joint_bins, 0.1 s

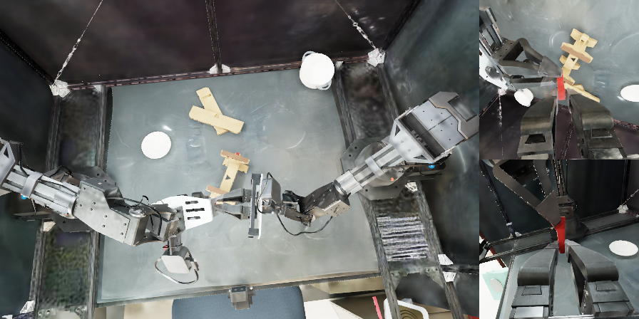R joints 26 7 36 46 -55 -22, -99 31 243, 17 98 3, 97 -17 -16, 7. L joints -27 1 -2 26 78 63, -99 55 274, 27 -41 -87, 8 91 -40, 8. Camera -222 -22 923, 31 -2 -95, -10 -99 -2

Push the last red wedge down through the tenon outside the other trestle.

128 128 128 128 128 128 0 128 128 129 128 127 128 0
